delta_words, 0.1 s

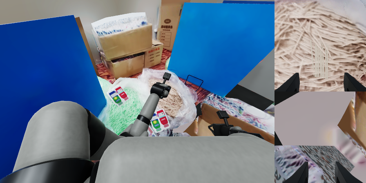R 478 586 247, 0 82 57, 100 0 0, 27. L 201 482 500, 43 60 68, 85 0 -53, 45. Base. Camera 657, 0 72 70, 100 0 0

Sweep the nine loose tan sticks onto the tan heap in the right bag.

R right 0 tipaway 0 open 1 L left 1 down 2 near 1 tipaway 0 open 1 B500500500
